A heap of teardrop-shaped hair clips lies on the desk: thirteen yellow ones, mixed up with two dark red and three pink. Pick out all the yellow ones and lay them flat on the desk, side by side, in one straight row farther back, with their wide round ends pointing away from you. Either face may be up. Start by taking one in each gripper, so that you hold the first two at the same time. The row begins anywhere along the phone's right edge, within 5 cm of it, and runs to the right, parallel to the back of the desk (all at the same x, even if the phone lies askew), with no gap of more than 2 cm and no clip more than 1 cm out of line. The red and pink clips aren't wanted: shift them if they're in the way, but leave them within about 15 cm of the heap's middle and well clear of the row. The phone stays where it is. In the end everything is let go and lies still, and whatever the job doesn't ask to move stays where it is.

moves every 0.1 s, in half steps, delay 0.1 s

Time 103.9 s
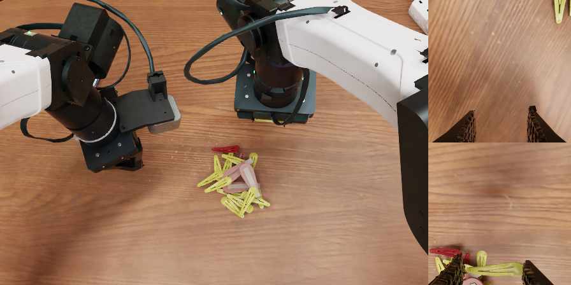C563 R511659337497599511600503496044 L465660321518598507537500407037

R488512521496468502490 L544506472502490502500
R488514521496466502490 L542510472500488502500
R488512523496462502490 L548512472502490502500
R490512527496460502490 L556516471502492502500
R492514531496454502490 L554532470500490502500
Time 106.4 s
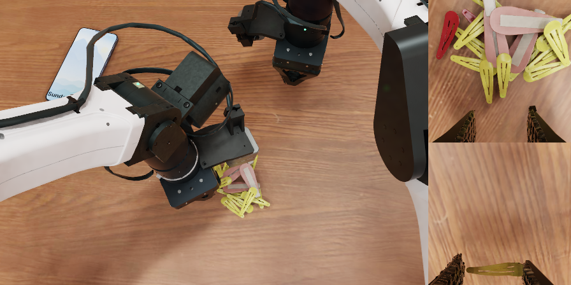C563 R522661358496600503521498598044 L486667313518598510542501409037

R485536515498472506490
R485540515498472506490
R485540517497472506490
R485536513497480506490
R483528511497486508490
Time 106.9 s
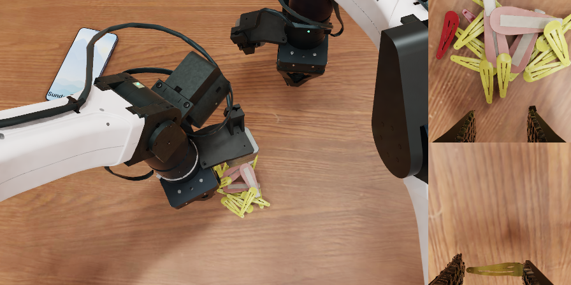C563 R523664359497600502507498600044 L486667313518598510542501409037

R483522509499492508490
R483522509499494508490
R483522509499496508490
R483522507497496508490
R486520505497496506490
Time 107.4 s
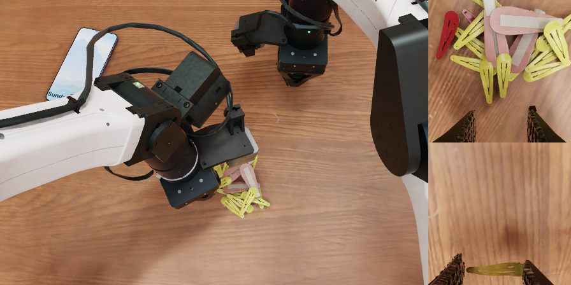C563 R522665360495600502504499600044 L486667313518598510542501409037

R490514505
R495502506
R497496506
R498498504
hold
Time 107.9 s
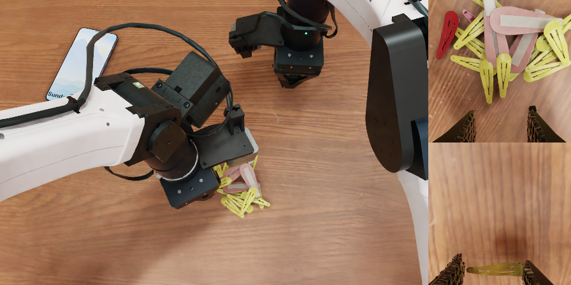C563 R520667361493600501503500600044 L486667313518598510542501409037

hold
L501500518504492496479
L503502534505486494479
L501504538504482496490
L494506529500484498500
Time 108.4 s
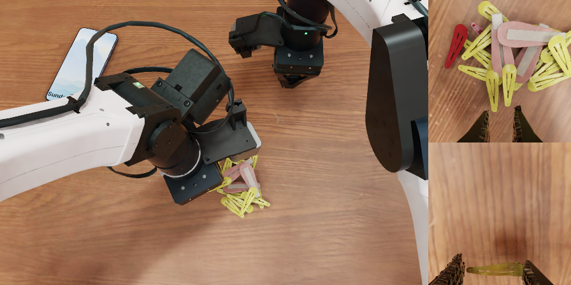C563 R520667361493600500503500600044 L488666316521597513544503410016

L494512521498488502500
L495512516498490502500
L495516512496494502500
L497512512496494502500
L495512510496496502500
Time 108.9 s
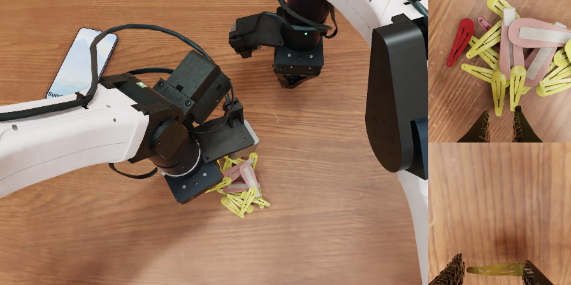C563 R520667361493600500503500600044 L487669316519598512547501412016

L495512510496496502500
L495514510496496502500
L495514510496496502500
L497508512
L497504514
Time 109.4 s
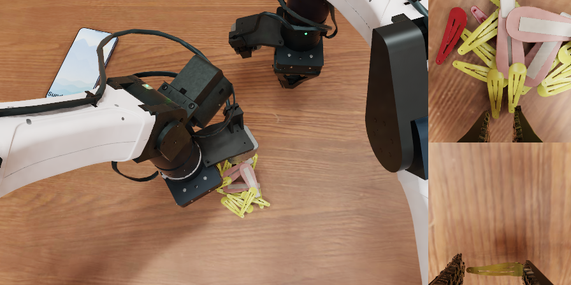C563 R520667361493600500503500600044 L486672315517598509547500412016

L497500514
L497500516
L497500516
L497500514
L501498514
L505494512
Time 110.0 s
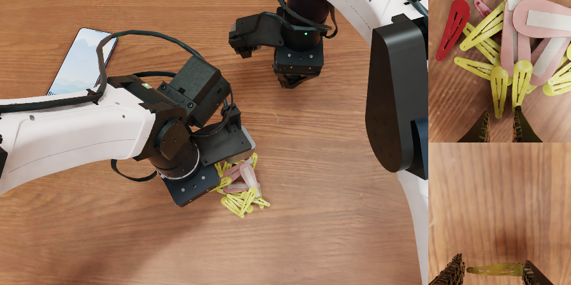C563 R520667361493600500503500600044 L485673316516598508548500412016

L505494510
L502496506
hold
hold
hold
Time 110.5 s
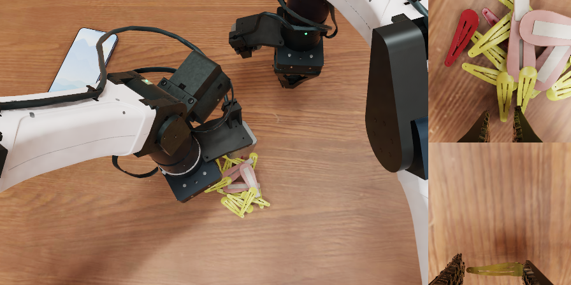C563 R521667361493600501503500600044 L486672317517598510549500413016

L498500502
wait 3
L498506498498500502500
L498512496
L496516494496500504500
L495518492494500504500
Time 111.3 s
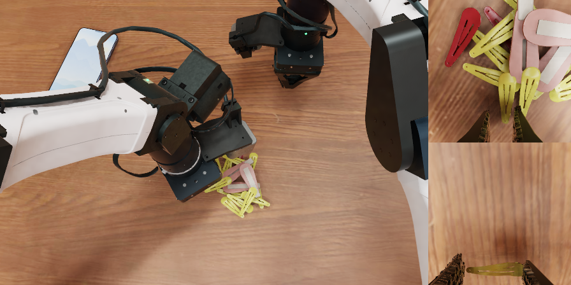C563 R521667361493600501503500600044 L486673317516598508549500413016

L495518492494500504500
L496514494
L496512494
L495512492
L495512492
L495512492
L495512492
L495512492
L495512492
L495512492
L495512492496500502484
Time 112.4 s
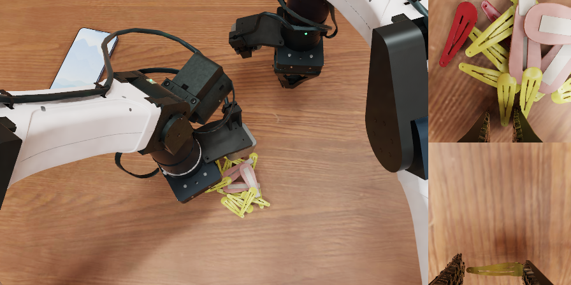C563 R521667361493600501503500600044 L486674317515599507549499413016

L495512492496500502484
L495512492496500502493
L493512493496500502493
L495512492496500502493
L500488500504500498493
L507462507511500491493
L507436509517500489493
L507410511521500484493
L505424508517500487493
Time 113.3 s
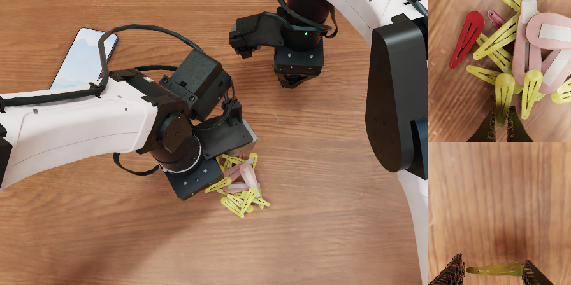C563 R521667361493600501503500600044 L486669318518598512549502413008

L502454502511500491493
L500478500506500496493
L500482498
L500482498
L500482498
L500484498
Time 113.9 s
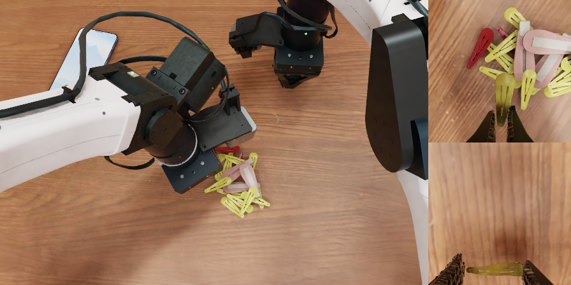C563 R521667361493600501503500600044 L487664319521596516549504413008

L498490496
L496498494
L496504494
L498504494
L498504494
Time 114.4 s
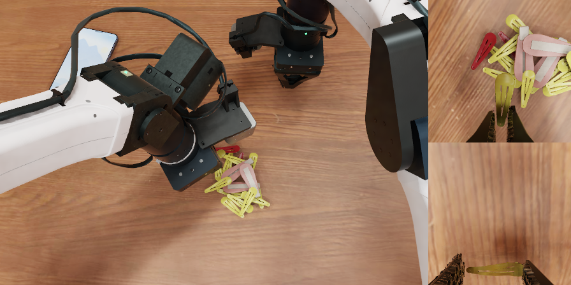C563 R521667361493600501503500600044 L487662319522596518549505413008

L498502496
hold
hold
hold
R502508498500504500490 L485494515498484500493
R504518498498508500490 L471488533496468500493
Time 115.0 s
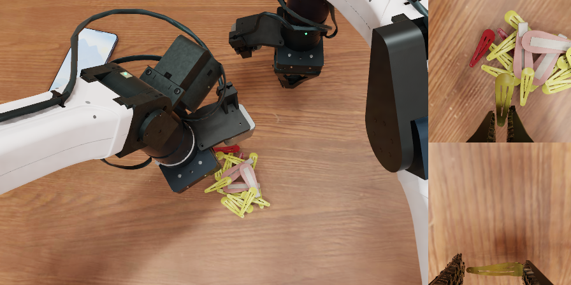C563 R520667361493600501503499600044 L486663319521596517550504414008

R505526494496508498490 L456482556498454500493
R507534487492506497490 L454474574502450500493
R507534485490506497490 L473474566504462498493
R507534485492504497490 L470484569502466500493
R505530488492504499490 L462496571500464500493
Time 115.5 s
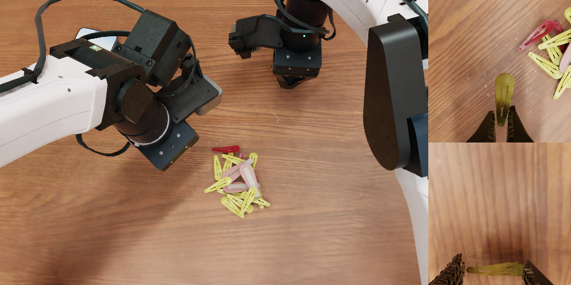C563 R520670362493600501504500600044 L477660327516597519572502430008

R505526488494504498490 L462500569500466500493
R505522488494504498490 L458502570498466502493
R505518488494504498490 L454502574498466502493
R505514486494504498490 L456502576498466502493
R505514486494504498490 L452502574498464502493
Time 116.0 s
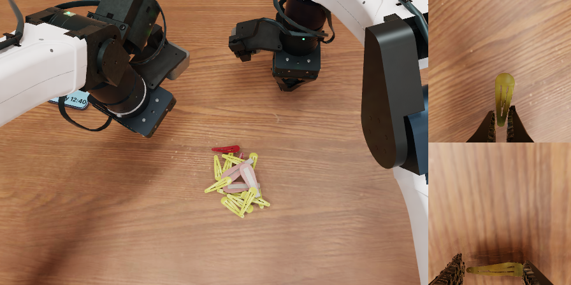C563 R520672362493600501505500600044 L466659339511597520586500449008

R505514486494504498490 L450502576498462500493
R505514486494504498490 L456504572500466500493
R503512488496504498490 L457512568498466500493
R503508492 L465518559498468502493
R502502496 L466522555498470502493
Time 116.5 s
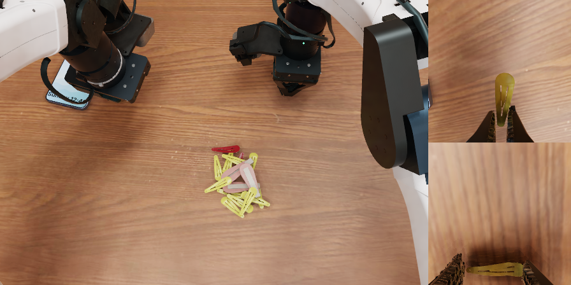C563 R521674360494600498506502600044 L457660350507598520595499470008

L472520546498476502493
L477518542500478502493
L481518538500480502493
L483518536500480502493
L485518535500482502493
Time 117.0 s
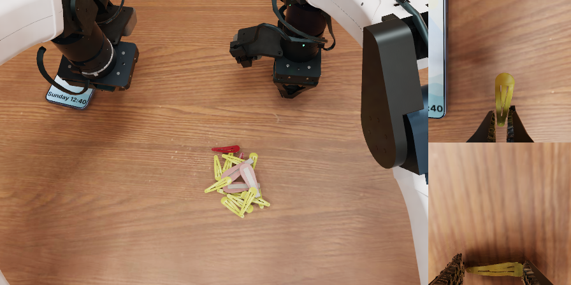C563 R521674360494600498507502600044 L453663354505598519599499484008

L487518535500484502493
L487518533500486502493
L487518533500486502493
L487516531502488502493
L490512527502490502493
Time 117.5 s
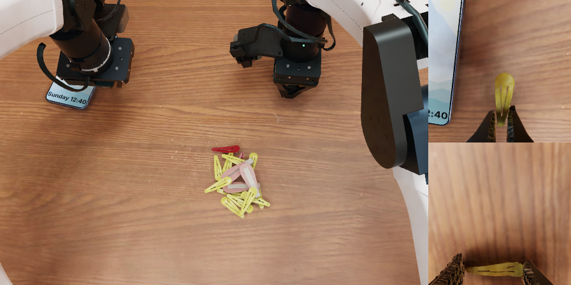C563 R521674360494600498507502600044 L451665356503598519600498492008

L494510525502494502493
L496510524
L496510524
L496510524
L497508516
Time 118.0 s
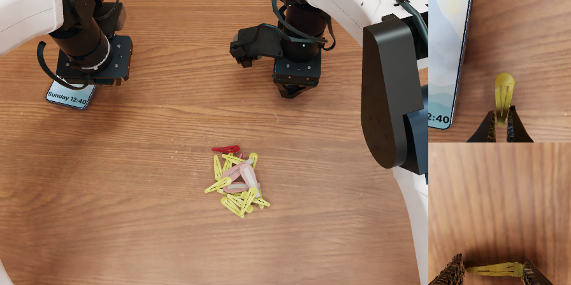C563 R521674360494600498507502600044 L451666358503598519600498494008

L499504510
L498500506
L500500504
hold
hold
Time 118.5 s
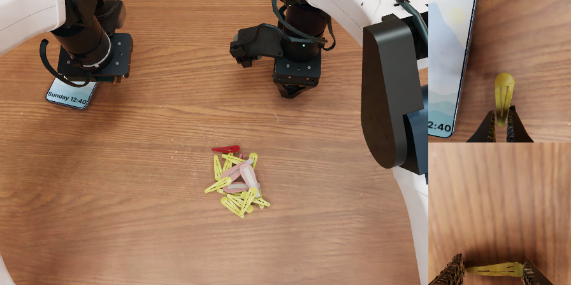C563 R521674360494600498507502600044 L450666359502598520600499495008

hold
hold
R498498502500498500514
R500498502500498500507
hold
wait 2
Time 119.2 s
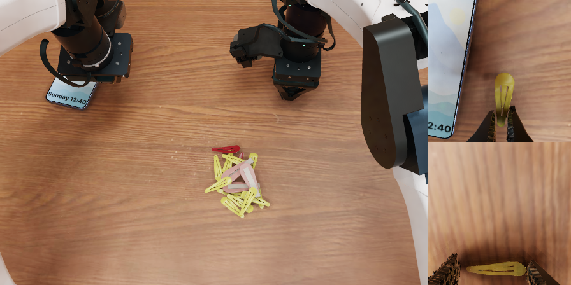C563 R521674360494600498507502600050 L450666359502598520600499495008

hold
hold
R497478508506500502500 L496502500
R495458514510500503500 L492504501
R495438514512500505500 L492512501
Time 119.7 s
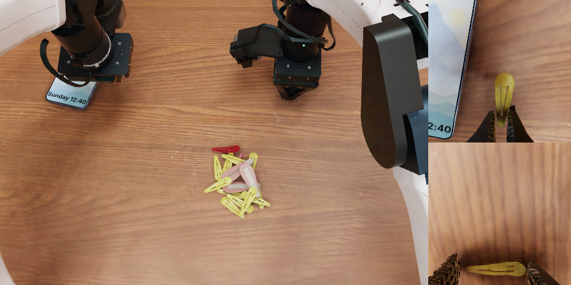C563 R521674360494600498506502600050 L450666360502598520600499495008

R495418516517500507500 L494518498496500500493
R493424511514508505500 L498524494494502500493
R494442504510516505500 L500528494494502500493
R491462489504532504500 L500526496494502500493
R490474477500546504500 L500528496494502500493
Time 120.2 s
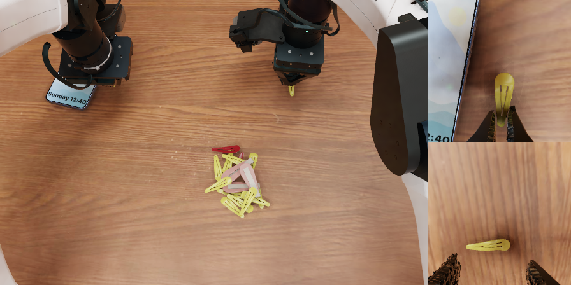C563 R521664362492600505511496599050 L449670360501598518600499496008

R491480463498556502485 L500520496
R487482459498560504485 L500508498
R480486453498560504493
R480490451498562504500
R480492447498564504500
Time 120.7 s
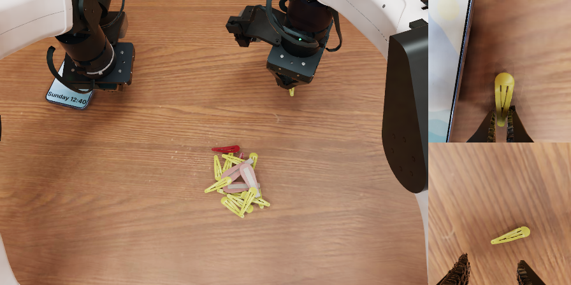C563 R519662355492599507543497590036 L449673360501599516600499496008

R481494445498564504500
R481494443500564504500
R481494443500564504500
R481494441500564502500
R481496439500564502500
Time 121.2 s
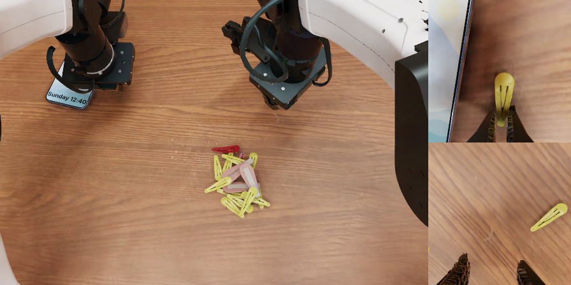C563 R515661344493599509571499570036 L449673360501599516600500495008

R483496439500566504500
R483496439500566504500
R485496441502566504500
R485498441502566504500
R485500441502566504500
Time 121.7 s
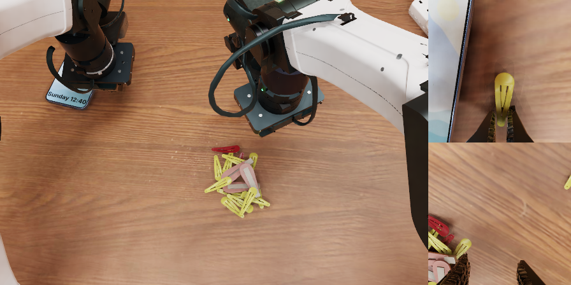C563 R511661332495599511591500541036 L449673360501599516600500495008

R487500441502566502500
R487500443504566502500
R487500445504568502500
R490500449504568504500
R492500450506568503500
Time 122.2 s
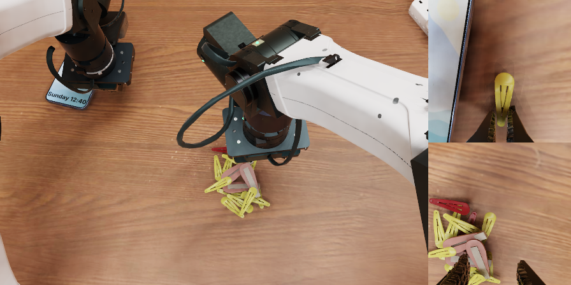C563 R507661321498599513600501506036 L449673360501599516600500495008

R494502452506568502500
R494502454506566502500
R497510462506562502500
R501518468506556500500
R504520474506550500500
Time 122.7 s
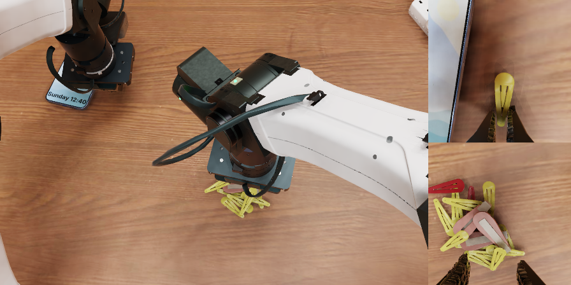C563 R504661313502599515596503471036 L449673360501599516600500495008

R505516482504536500500
R507516483504532498500
R505516486504528498500
R505520484504528498500
R505524484504528498500
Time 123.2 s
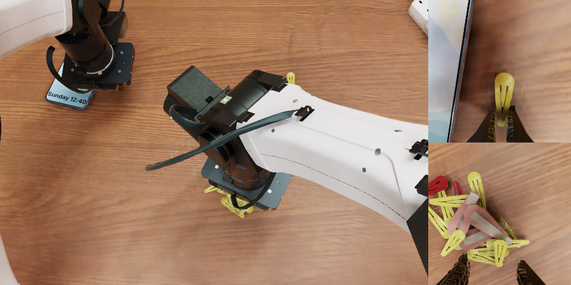C563 R503663311503599516589504454036 L449673360501599516600500495008

R507526483504528496500
R509522485502520494500
R511520489502514494500
R511520491502508494500
R511520491500506494500
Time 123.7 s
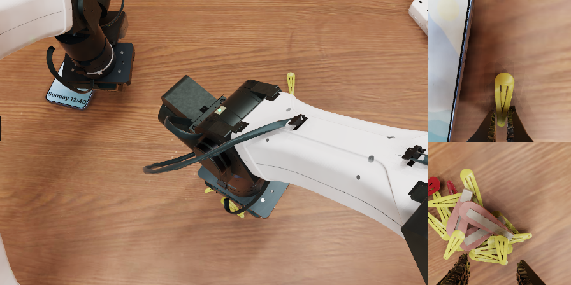C563 R502664310504598517583506445036 L449673360501599516600500495008

R511518491500504494500
R511518491499504492500
R509516491500502494500
R506512496
R504508498
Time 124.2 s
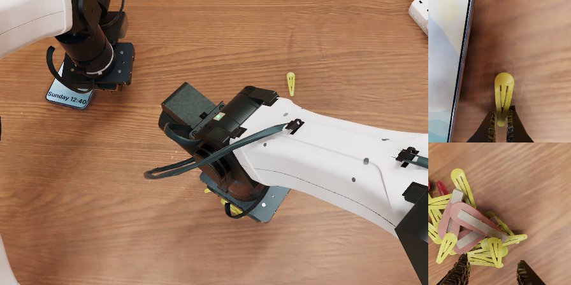C563 R504666309507598517583504444036 L449673360501599516600500495008

hold
hold
hold
hold
L500500500500500500514
L500500500500500500507
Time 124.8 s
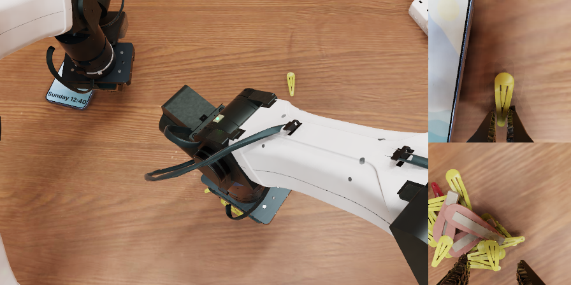C563 R504666309507598517583503444036 L449673360501599516600500495010

hold
hold
hold
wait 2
R488476503500514500500 L500480506506500500500
R477454508498526500500 L501460512512500499500
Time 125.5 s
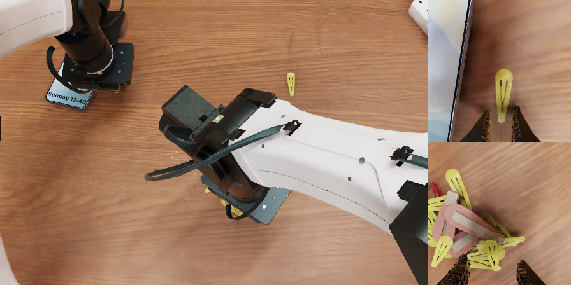C563 R504666308508598516582502443036 L449673360501599516600500495015

R455454520500538502500 L501440512516500499500
R436462531507546507500 L501428510518500497500
R438482527504548506500 L500450504512500497500
R446490523502546504500 L500478498
R458490522504538506500 L499500492
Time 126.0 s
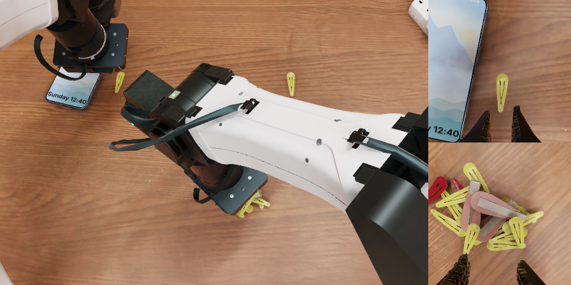C563 R495662311513598512567500426036 L449662363503596526600499495015

R469496517504532506500 L499506492
R477500512502526504500 L499506492
R481504510500520504500 L499506492
R483506509500518504500 L499504492
R481502510502516504500 L499504492
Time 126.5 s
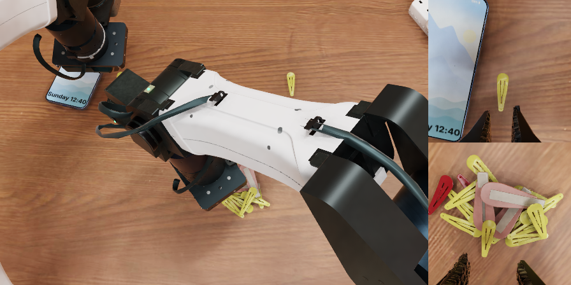C563 R492665313515598511555501417036 L449662362502597526600499495015

R479502510502514504500 L500504494
R479502510502514506500 L500504494
R481500510502512506500 L500502496
R481494512502508506500
R483490511502506506500
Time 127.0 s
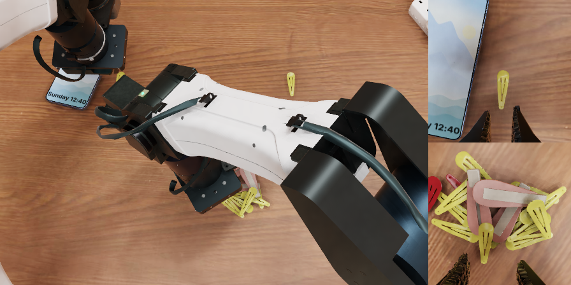C563 R491668313516598509549500413036 L449663362502597525600499495015

R483488511502504506500
R483488509502502506500
R485488509502502506500
R488490505
R492494503
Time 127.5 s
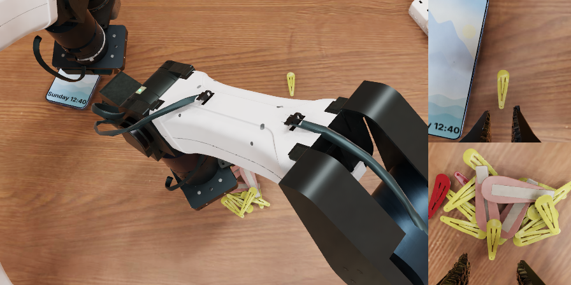C563 R490667314515598510548502412036 L449663362502597525600499495015

R496496500
hold
hold
hold
R496512500498506500485
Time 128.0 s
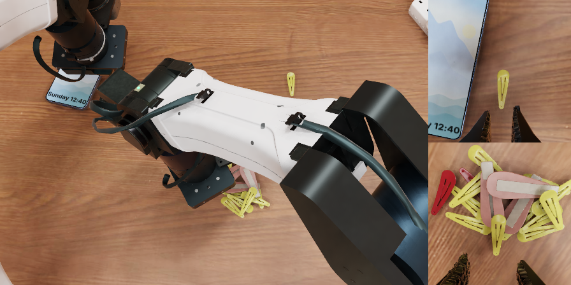C563 R489667314513599511548503412036 L449663362502597525600499495015

R492522501498514500485
R494522500498514500492
R500522498498510498500
R500518498
R502520498498502498500
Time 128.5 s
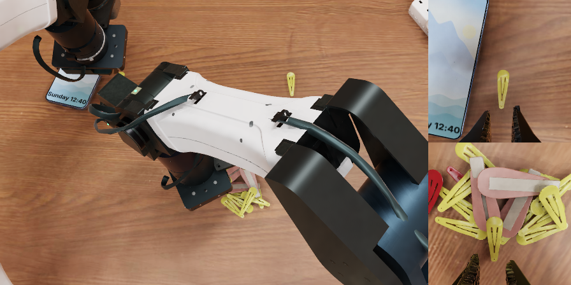C563 R488670314515599508543501410021 L449663362502597525600499495015

R502514498
R504512498
R502506498
hold
hold
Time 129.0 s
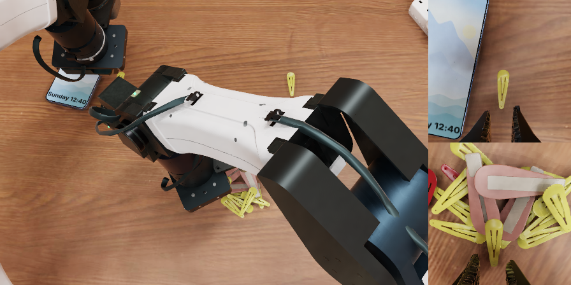C563 R488672314516599507542500409021 L449663362502597525600499495015

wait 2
R504508498500500496500
R506514498
R506518496498500494500
R506514498
R506510498
R504504500
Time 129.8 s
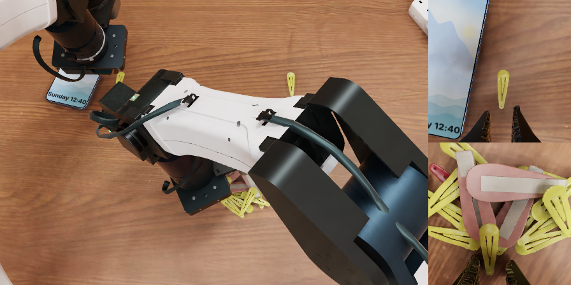C563 R489674313517598506542498409020 L449663362502597525600499495015

R504504500
R504504500
R504504500
R504504500
R504504500
R504504500
R504504500
R504504500
R504504500
R504504500
R504504500
R504504500
R504504500
R504504500
R504504500500500498479
R504502500500500498479
R504504496496500498492
R504502496496500500492
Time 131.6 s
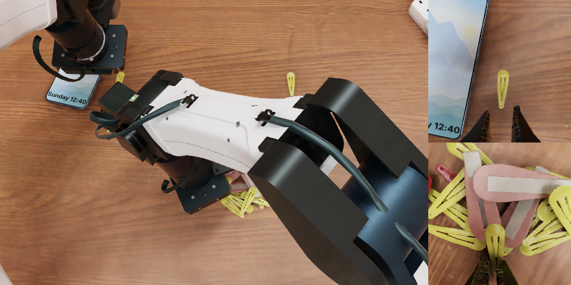C563 R488674314517598508542500409009 L449663362502597525600499495015

R504502496498500500492
R498480500500500504492
R492458505505500510492
R491436507509500513492
R491412507511500517492
R491414507511500517492
R492430505509500515492
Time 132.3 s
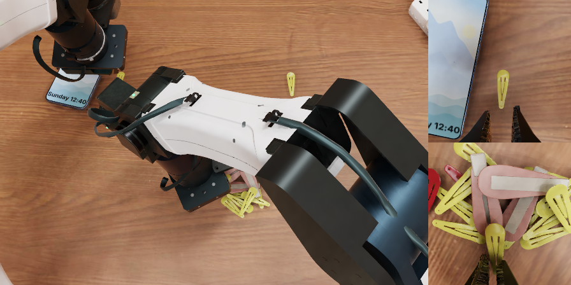C563 R488669315514598510542504409009 L449663362502597525600499495015

R496454502505500510492
R498464500503500508492
R498464500503500508492
R498464500503500508492
R498468500503500508492
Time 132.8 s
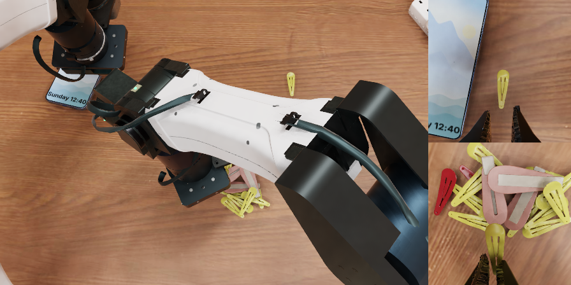C563 R487666315512599512542506409009 L449663362502597525600499495015

R498478500
R500492498
R502502496
R502502498
hold
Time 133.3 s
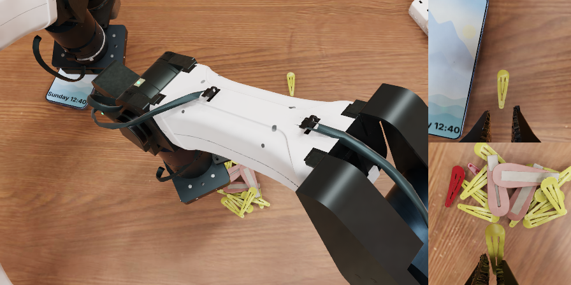C563 R487663315509599513542508409009 L449663362502597525600499495015

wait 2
R507496515500484498492
R518490529500468496492
R530486548500456496492
R535480561502448496492
R536480573502444498492
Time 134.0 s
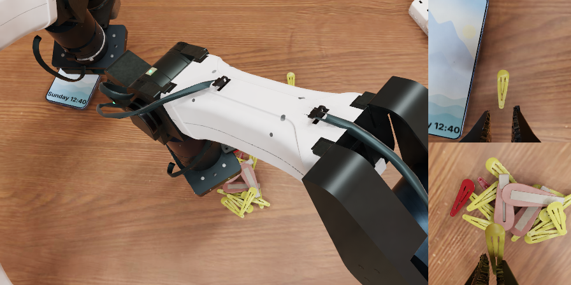C563 R492663319510599512556504417009 L449663362502597525600499495015

R535480581504442498492
R533480588504440500492
R531482590504440500492
R516490569504454502492
R516498569504454500492
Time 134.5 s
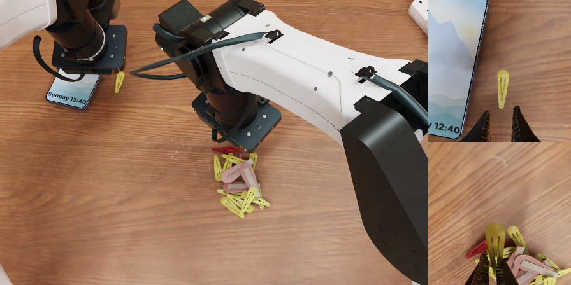C563 R503660333508599514579502438009 L449663362502597525600499495015

R520504577504452500492
R511506565504460500492
R522512570502458498492
R522514572502454498492
R511514561502462498492
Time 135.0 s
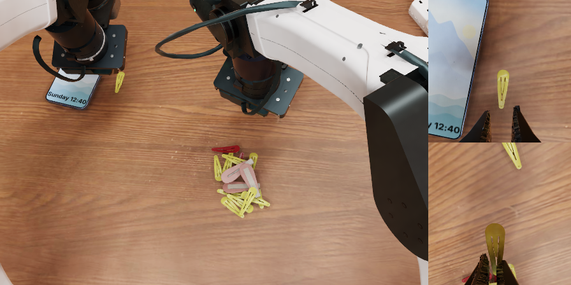C563 R508659343505599516591502459009 L449663362502597525600499495015

R515520557502462498492
R508524553502464500492
R506528552502464500492
R506526546502472500492
R503524540504476500492
